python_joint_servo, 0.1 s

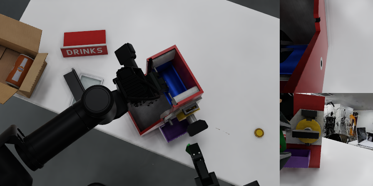R joints -5 -41 62 -101 -111 -20 13, 355 -39 122, 73 65 -21, -7 -23 -97, 46. L joints -19 25 -31 -90 119 9 60, 484 117 118, 39 -31 -87, 69 -53 50, 6. Camera 217 66 1075, 23 11 -97, 42 -91 0
right.servo_j([-0.081, -0.717, 1.086, -1.768, -1.942, -0.342, 0.223])
right.gripper.move(0.046)
left.servo_j([-0.337, 0.442, -0.549, -1.568, 2.071, 0.165, 1.043])
left.gripper.move(0.006)

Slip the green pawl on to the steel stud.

right.servo_j([0.008, -0.615, 1.030, -1.784, -1.990, -0.396, 0.236])
right.gripper.move(0.035)
left.gripper.move(0.000)
